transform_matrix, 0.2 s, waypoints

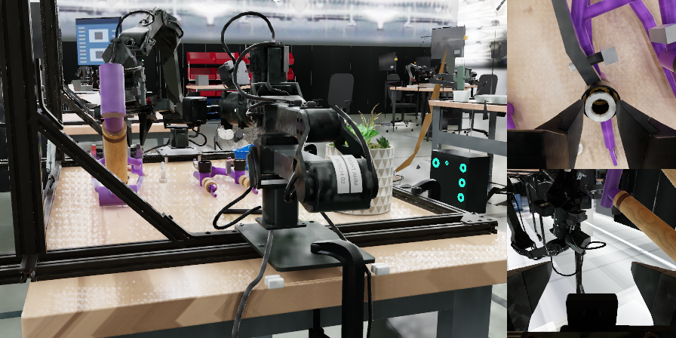R -79 -240 211, -49 87 2, -87 -49 -1, 80. L -171 59 113, -2 -35 -94, -91 41 -13, 24. Camera -283 -1223 269, 30 94 -17, 95 -30 0
right matrix: 0.003 -0.870 -0.493 -0.079 0.024 -0.492 0.870 -0.240 -1.000 -0.014 0.019 0.211; gripper: 0.080
left matrix: -0.425 -0.905 -0.023 -0.171 -0.846 0.406 -0.346 0.059 0.323 -0.128 -0.938 0.113; gripper: 0.024

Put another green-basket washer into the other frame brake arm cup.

right matrix: 0.002 -0.870 -0.493 -0.080 0.023 -0.493 0.870 -0.240 -1.000 -0.013 0.019 0.211
left matrix: -0.424 -0.905 -0.024 -0.172 -0.847 0.406 -0.343 0.057 0.320 -0.125 -0.939 0.110; gripper: 0.000
